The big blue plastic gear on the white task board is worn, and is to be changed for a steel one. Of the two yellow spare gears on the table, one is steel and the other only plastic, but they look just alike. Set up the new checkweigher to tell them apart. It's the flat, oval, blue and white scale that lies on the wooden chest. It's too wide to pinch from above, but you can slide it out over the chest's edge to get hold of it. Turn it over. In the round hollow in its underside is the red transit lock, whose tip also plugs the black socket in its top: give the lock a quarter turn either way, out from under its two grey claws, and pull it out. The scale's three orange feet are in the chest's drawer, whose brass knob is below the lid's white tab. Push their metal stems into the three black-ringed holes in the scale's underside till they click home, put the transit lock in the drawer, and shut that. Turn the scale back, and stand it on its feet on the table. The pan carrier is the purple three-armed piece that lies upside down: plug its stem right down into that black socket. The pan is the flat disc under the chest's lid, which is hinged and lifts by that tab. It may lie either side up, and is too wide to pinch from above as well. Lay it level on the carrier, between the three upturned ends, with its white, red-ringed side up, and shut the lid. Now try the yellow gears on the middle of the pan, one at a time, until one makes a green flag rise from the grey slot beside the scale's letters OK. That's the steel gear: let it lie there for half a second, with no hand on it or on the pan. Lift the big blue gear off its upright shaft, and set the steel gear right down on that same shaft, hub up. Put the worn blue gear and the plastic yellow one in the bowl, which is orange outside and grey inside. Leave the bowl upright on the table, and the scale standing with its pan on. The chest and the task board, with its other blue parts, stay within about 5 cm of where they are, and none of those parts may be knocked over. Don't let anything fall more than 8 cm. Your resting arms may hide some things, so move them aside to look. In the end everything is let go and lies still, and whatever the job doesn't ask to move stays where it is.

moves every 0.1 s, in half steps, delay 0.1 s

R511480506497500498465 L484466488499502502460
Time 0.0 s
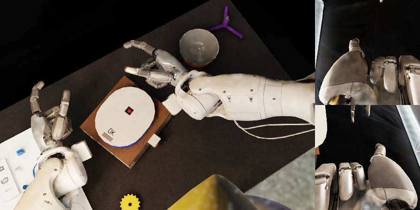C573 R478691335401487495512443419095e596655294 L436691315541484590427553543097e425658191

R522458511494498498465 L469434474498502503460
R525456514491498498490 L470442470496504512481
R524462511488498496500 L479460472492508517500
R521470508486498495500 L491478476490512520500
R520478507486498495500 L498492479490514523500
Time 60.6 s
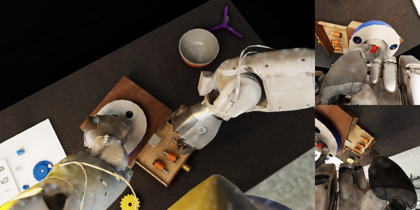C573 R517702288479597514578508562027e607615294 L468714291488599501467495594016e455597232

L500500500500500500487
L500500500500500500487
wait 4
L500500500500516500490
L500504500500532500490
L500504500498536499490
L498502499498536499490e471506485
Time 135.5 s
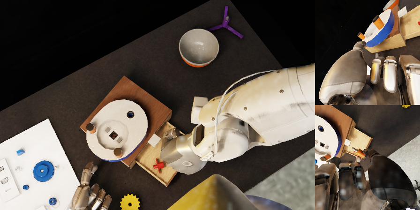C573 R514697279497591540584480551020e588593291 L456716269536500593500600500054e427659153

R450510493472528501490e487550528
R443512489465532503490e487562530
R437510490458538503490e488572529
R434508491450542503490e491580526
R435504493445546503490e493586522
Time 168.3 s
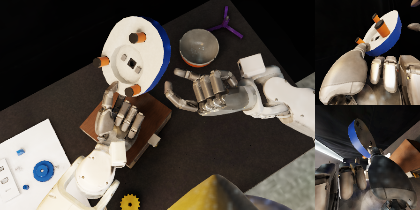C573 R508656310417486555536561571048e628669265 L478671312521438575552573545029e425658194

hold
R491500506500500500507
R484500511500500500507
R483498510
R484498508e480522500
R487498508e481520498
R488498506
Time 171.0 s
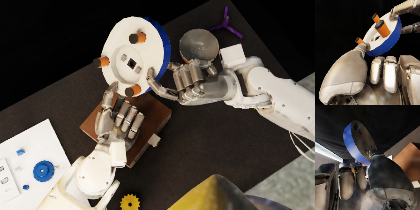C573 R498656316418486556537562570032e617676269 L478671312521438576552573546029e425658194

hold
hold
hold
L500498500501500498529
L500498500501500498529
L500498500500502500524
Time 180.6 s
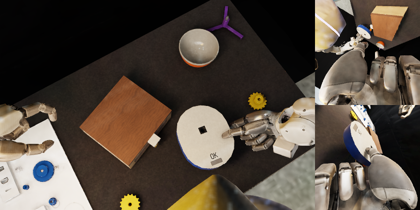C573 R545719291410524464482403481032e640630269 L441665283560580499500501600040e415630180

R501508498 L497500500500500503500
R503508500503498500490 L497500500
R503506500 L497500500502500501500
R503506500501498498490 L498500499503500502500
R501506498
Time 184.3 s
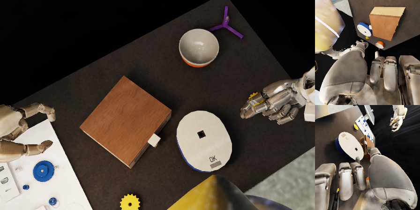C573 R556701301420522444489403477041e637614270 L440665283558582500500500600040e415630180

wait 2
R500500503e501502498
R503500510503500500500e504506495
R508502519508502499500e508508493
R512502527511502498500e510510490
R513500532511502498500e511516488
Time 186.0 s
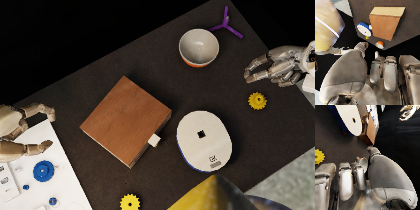C573 R560701329421546459481419445041e640629269 L440665283558582500500500600040e415630180

R489488552519498492500e487514518
R489486547517496490500e486508519
R489484544516496492500e486502519
R489480542515498494500e487498518
R492482534512500494500e489496514
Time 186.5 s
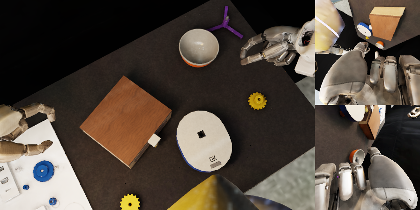C573 R557698341426558465477430432041e637633273 L440665283558582500500500600040e415630180

R493486525509500494500e492496511
R496492515507498498500e495498506
R500496507e499498502
hold
hold
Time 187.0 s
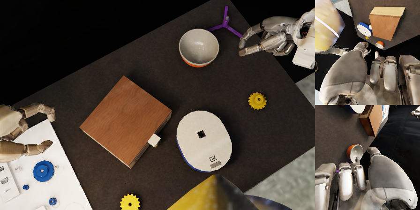C573 R556696346428562468476435428041e635632275 L440665283558582500500500600040e415630180

hold
hold
R501504506501500498500e498502503
R502514527509500494500e488506513
R505526554517498490500e476510525
R504534574522494487500e465516536
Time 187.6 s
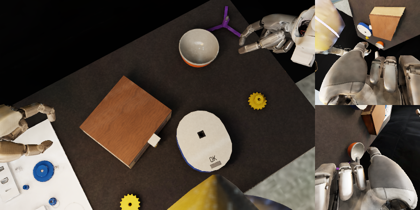C573 R557698351430566471474440425041e633633277 L440665283558582500500500600040e415630180

R503540585529490482500e455520543
R503546592532486477500e445522546
R500548593534482475500e437526547
R496548585533480473500e432526544
R492544574532476471500e428526538
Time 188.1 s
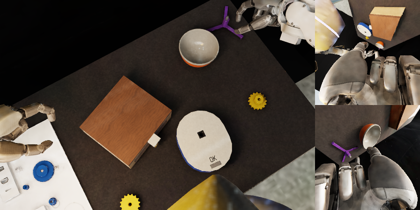C573 R559710375449585486476470408041e619639288 L440665283558582500500500600040e415630180

R489540564527474471500e427526533
R489538552523474470500e429524527
R488530539519476472500e437520520
R491524528515480476500e448516513
R494518518510484483500e460512510
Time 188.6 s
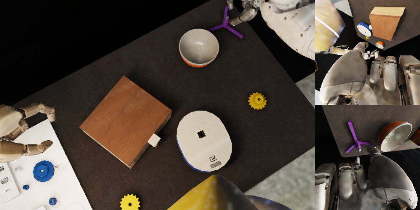C573 R557719390476597498494497400041e602645296 L440665283558582500500500600040e415630180

R496510509506490489500e474508505
R498504503e489504502
hold
hold
hold
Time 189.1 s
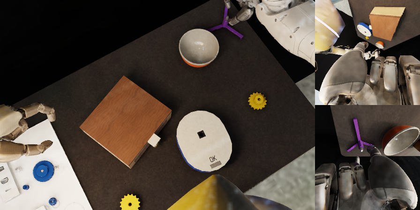C573 R557721391483598501500500400041e597646297 L440665283558582500500500600040e415630180

hold
R497512500500500500492
R496524499500500500492
R494528498
R496528499
R497516498
R497516498
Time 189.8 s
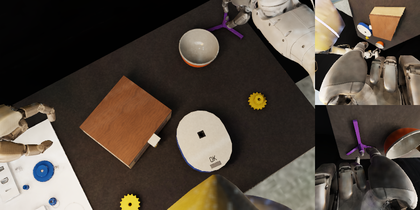C573 R556727391483599501500501400035e592650297 L440665283558582500500500600040e415630180

R499524502
R496526499
R493514500499500502465
R494502501499500502465
R496500499500500500486
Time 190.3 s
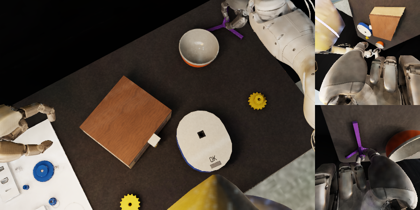C573 R555731391482598500500500400016e588652297 L440665283558582500500500600040e415630180

R498500499500500500486
R500460500500500500486
R500420500
R509404504
R508406503
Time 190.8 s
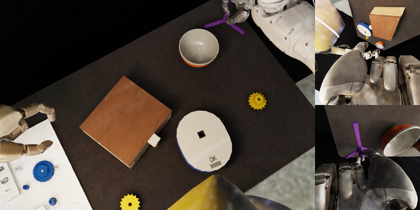C573 R554721391482598500500500400016e595647297 L440665283558582500500500600040e415630180

R503446502
R503488502
hold
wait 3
L509500504501502496500e501504506
L534504518503504482500e501516518
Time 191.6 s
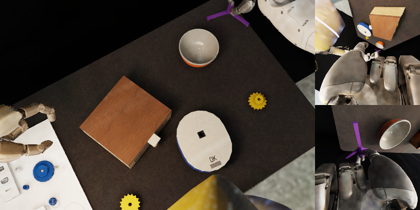C573 R555711391482598501500500400016e601641297 L441665283558581500500500600040e416631181

L566506535507502465500e506534532
L591506546506500449500e511552541
L602504554505498436500e518568549
L600502560504492425500e528582549
L585504560499484419500e537590541
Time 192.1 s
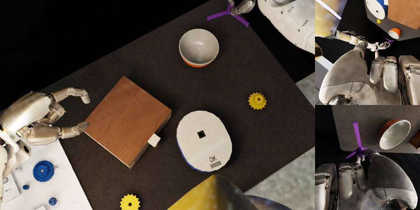C573 R555712391482598500500500400016e601641297 L461665295588547505498494600040e419643189

L564510558496478416500e546596532
L540518553490474420500e552594521
L522528547487472425500e554586511
L507536538484474438500e551570506
L501536526485480454500e542552501
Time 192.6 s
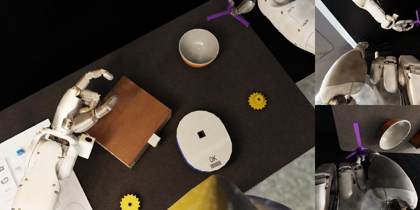C573 R555712391482598500500500400016e601641297 L473670309594477527475512596040e431666196

L499524514492488474500e526530499
L499510504497496490500e510512500
hold
hold
hold
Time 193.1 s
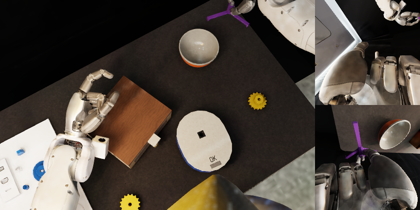C573 R555712391482598500500500400016e601641297 L472674312586463535471521593040e436673196

hold
R492498494496498505490e503500500
R470494477491496518490e512500497
R444484455486496535490e527500491
R426468439482494547490e538500486
R417446427479492557490e543500483
R416424419477490563490e547498481
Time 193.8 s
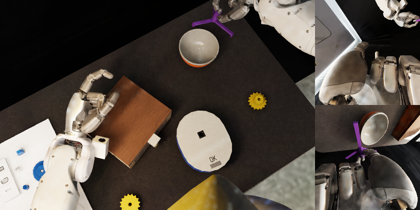C573 R541706380455588487506489401016e607641295 L472674312586463535471521593040e436673196

R424404418477490563490e547496478
R435390421479492562490e547494475
R453390429481494556490e542494477
R470400440484494548490e536494479
R481420456488494536490e528494483
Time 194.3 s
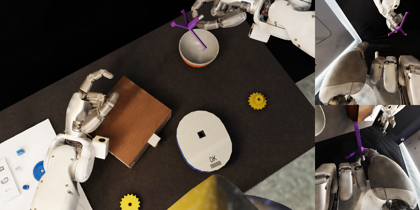C573 R523679358417546467525477406016e618640289 L472674312586463535471521593040e436673196

R491454476494498521490e514496491
R497482490497500508490e506498495
hold
hold
hold
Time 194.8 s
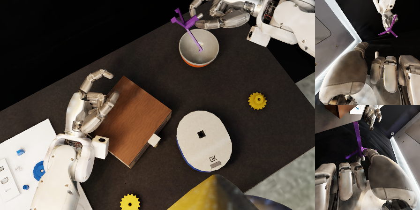C573 R521670354413533464530477407016e621640287 L472674312586463535471521593040e436673196

hold
R486500489498500506490e497504500
R448502463493498520490e489520504
R408502430484498538490e477538507
R390502404471502551490e469554504
R392506394459508554490e467568497
R410512397451514551490e467576490
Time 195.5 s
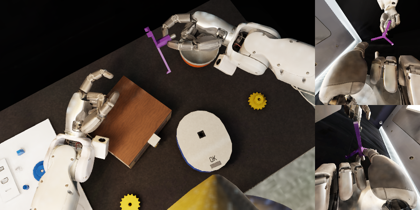C573 R501670337407497463537472411016e617649287 L472674312586463535471521593040e436673196

R434518408449520541490e472576481
R456524422450522530490e478568476
R473524442460520520490e483552477
R488516466476512509490e490532483
R497506488490504503490e498512493
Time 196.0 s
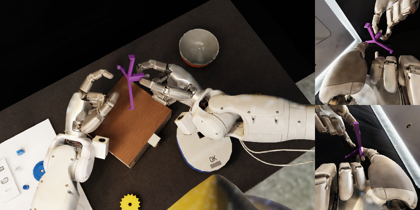C573 R488675317410458489534448422016e610665283 L472674312586463535471521593040e436673196

hold
hold
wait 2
L509496504500502500490
L517492508500504500490
L518490509
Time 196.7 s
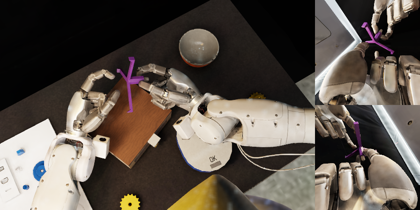C573 R488675316410457491533446423016e610667282 L474674312586463535472522593033e436673196

L517490508500504500500
L515492506e516514505
L511494506501502498500e519518502
L512496504501504498500
L511494506
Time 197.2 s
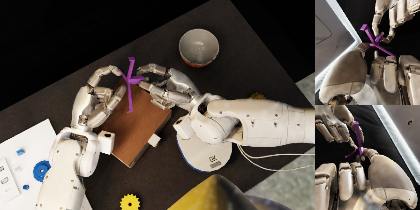C573 R488675316410457491533446423016e610667282 L477672314587463532475521594031e439675198

L509494504
L508496503
L508496503e513512500
L508496503e513514500
L508498503
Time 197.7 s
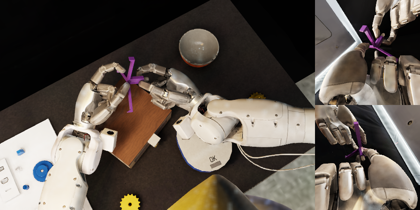C573 R488675316410457491533446423016e610667282 L480670315587463531475521595031e441676199

L506496502
L506496502500502500500
L505496504
L508496503
L508496503e511510498
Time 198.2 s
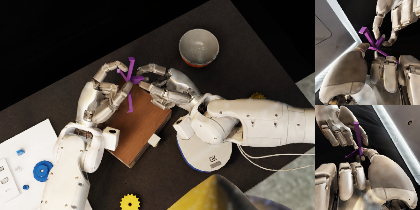C573 R488675316410457491533446423016e610667282 L481669316588462530477521595031e442676199

L506498502e513510500
L506498502
L503498502
L500496503500500500470
L499494502500500500470
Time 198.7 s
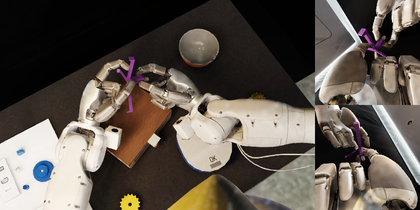C573 R488675316410457491533446423016e610667282 L482669316588462530477521595019e443677200

L499496502500500500495
L500498500500500500495
L500498500500500500495
hold
hold
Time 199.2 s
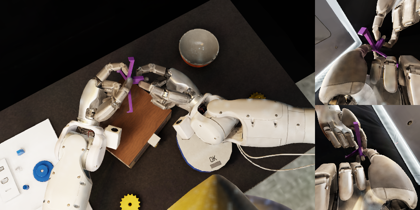C573 R488675316410457491534446423016e610667282 L482669316588463530477522595007e443677200

hold
R500500500500500500521
R500500500500500500521
R500500500500500500516
hold
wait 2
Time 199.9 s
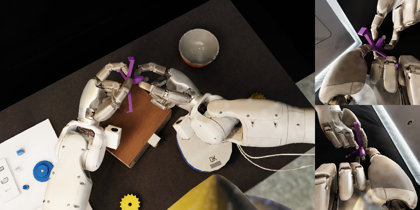C573 R488675316410457491533446423032e610667282 L482668316588463530477522595007e443677200

hold
R507504500
R514508501
R516508502
R514506501
R513506500e512514481
R513506500e511518478
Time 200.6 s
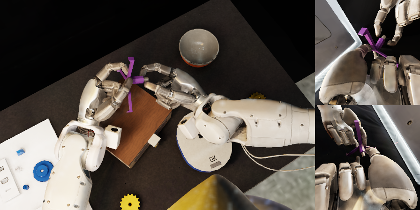C573 R491677317410457491533446423032e612666281 L482668316588463530477522595007e443677200

R508508499
R507504500
R508504499
R508504499e506512485
R507502500e508514483
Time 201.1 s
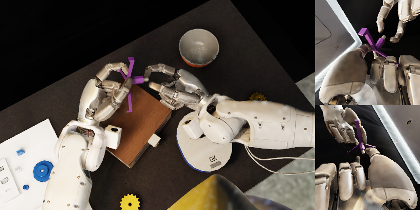C573 R494678317410457492533446423032e615668278 L482668316588463530477522595007e443677200

R506504499
R506504499
R506504499
R506502499
R506502499e506512485
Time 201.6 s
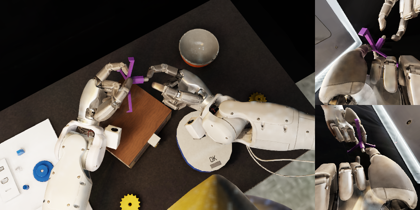C573 R495679317410457492533446423032e616670276 L482668316588463530477522595007e443677200

R506502499e506514482
R507504498
R506504499
R506502499
R506502499
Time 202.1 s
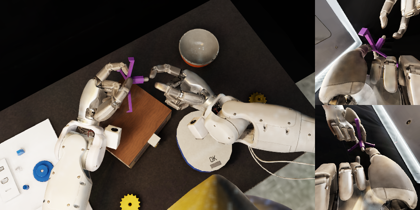C573 R497680317410457492533446423032e617671274 L482668316588463530477522595007e443677200

Re503510490
Re501510488
hold
hold
hold
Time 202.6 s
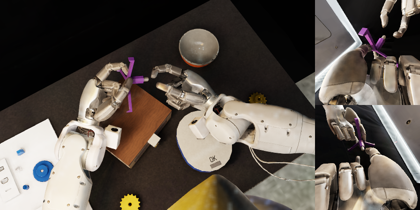C573 R498680317410457492533446423032e618671273 L482668316588463530477522595007e443677200

R508504506492494491500
R518508513483490482500
R516504512488494486500
R513504512488492486500
R518508516482490481500
R513504512488494486500
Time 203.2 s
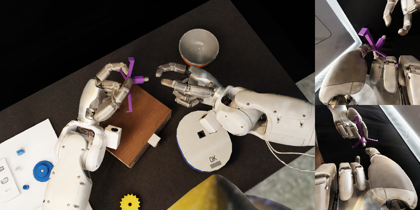C573 R501682320406469489530432433032e623665274 L482668316588463530477522595007e443677200

R514504511488492486500
R519506514482490481500
R515502514488494486500 Le510508497
R513504512487492488500 Le511510498
R516508515482490481500
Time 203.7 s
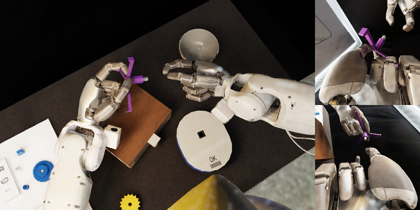C573 R505684324403481486524420445032e626657276 L482668316588463530476521595007e444678200

R513502512488494486500
R513502512487494488500
R518508516483490482500
R515504514488492486500
R513504512487494488500
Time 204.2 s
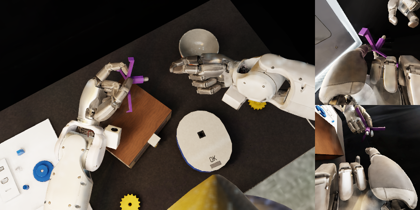C573 R509686327402493480515410459032e627653278 L482668316588463530477522595007e444678199

R518506516483490482500
R513504512488492486500
R507500508492496491500 L508506496500502507495
R508502506490496490500e495480514 L519512492502504514495
R510502507490494490500e494478515 L520512490501504516495e501502496
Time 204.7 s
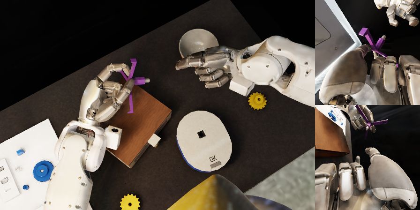C573 R513687330404503474505404471032e626651280 L484669316589466529477521595007e444678199

R512500511492494491500 L520512490501504516495
R507502508493496492500 L519510492500504513495
R505502506493496492500 L519510492500504513495
R510500510492496491500 L519512492501502516495
R510498513492496491500 L520512490501502516495
